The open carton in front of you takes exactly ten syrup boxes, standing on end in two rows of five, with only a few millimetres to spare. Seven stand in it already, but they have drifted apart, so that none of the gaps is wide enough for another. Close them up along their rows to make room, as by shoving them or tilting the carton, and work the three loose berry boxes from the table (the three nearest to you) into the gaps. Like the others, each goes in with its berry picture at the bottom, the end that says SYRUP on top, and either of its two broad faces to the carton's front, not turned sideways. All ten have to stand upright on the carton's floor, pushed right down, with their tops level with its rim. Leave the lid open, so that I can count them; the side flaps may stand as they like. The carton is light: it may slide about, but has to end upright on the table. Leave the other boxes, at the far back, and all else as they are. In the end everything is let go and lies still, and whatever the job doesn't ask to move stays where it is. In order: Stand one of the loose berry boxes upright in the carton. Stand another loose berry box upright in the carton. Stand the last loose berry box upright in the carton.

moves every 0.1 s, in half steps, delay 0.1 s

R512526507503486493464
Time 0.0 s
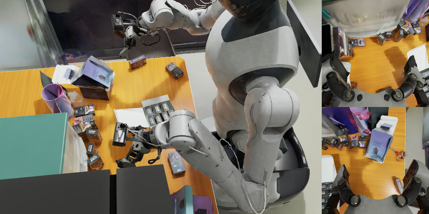C558 R450715463419556480476500597121e548726517 L464713343420560505505498600121e570723310

R525550517508472484465
R529564531511470480477e540462558
R529562531511470480494e536450563
R528560536514472483500
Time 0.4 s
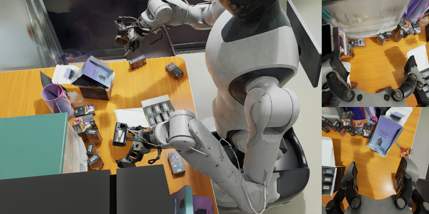C558 R455724465431565467456499590087e554722523 L464713343420560505505498600121e570723310

R524554530513474484500
R528552526510474485500e518454541
R528550526510472485500e516448544
R529552531513472487500
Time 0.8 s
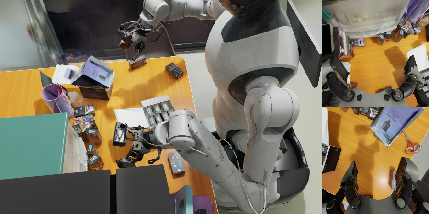C558 R461735469447574459437498578086e558715531 L464713343420560505505498600121e570723310

R530550527512472489500
R532548524510472488500e504458527
R532546524512472489500e501454527
R534546528513470490500
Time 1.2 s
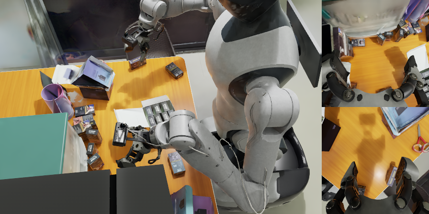C558 R467743472461580455423499564086e560708536 L464713343420560505505498600121e570723310

R537544525512468492500
R537542525512468492500
R539542524512468492500
R539540524512468494500e501468514
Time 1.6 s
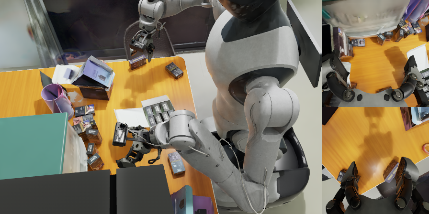C558 R475753478479587455408498540086e560702539 L464713343420560505505498600121e570723310

R539538524511466496500e501466514
R544536528513464497500
R545534527513466500500
R546532522511466499500
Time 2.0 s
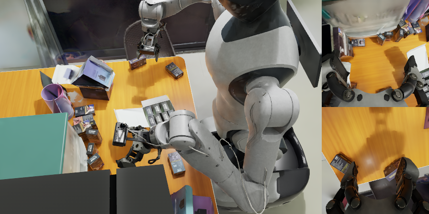C558 R484760483491591459401497515086e560695542 L464713343420560505505498600121e570723310

R548530521510464500500e485402524
R550528528513462503500e478378524
R558530534517460501500
R558530530514460499500
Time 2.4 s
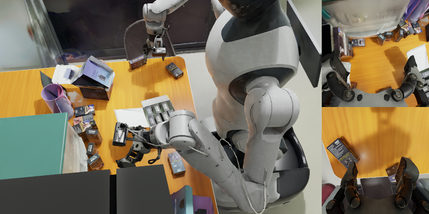C558 R491764486497593462401494492086e559682545 L464713343420560505505498600121e570723310

R557528525510462500500e456382490
R552524540516462503500e469408488
R550522530513462503500
R536514516507478501500
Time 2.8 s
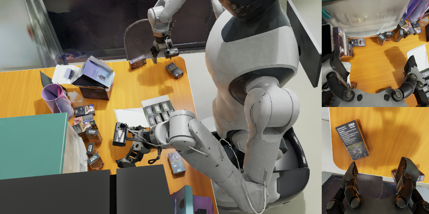C558 R501770491504595471407493463086e552663544 L464713343420560505505498600121e570723310

R527514511506482499500
R526516513506478502500e471464484
R531518510506480502500e465458479
R526512513507484498500
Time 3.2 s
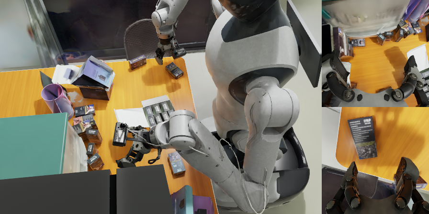C558 R507774493507597475415493448086e549657542 L464713343420560505505498600121e570723310

R516514505503492497500
R507516503502496501500
R507516503502496501500e485498496
R509514502e482496493
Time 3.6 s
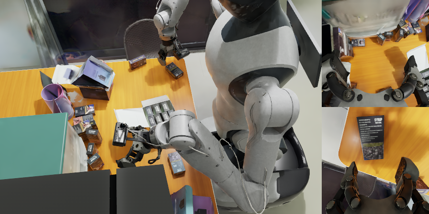C558 R510777495508597479419494441086e546655541 L464713343420560505505498600121e570723310

R507514503501496498500
R506514502
R504514501502496501500
R504510501
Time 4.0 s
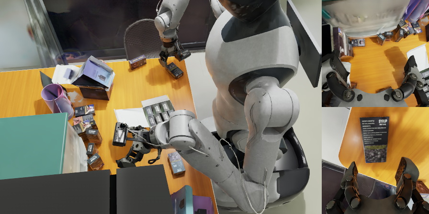C558 R512779495509598480421495439086e544655540 L464713343420560505505498600121e570723310

R503504500
Re493496497
Re493496497
hold
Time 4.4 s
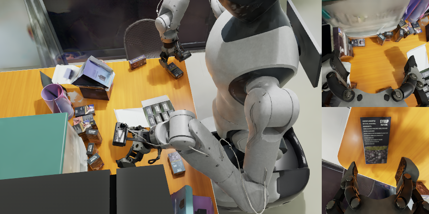C558 R512780495509598480422494438086e544656540 L464713343420560505505498600121e570723310

hold
hold
R500512497500502500500 L508496509493504487460
R504526495 L517494517487508471460
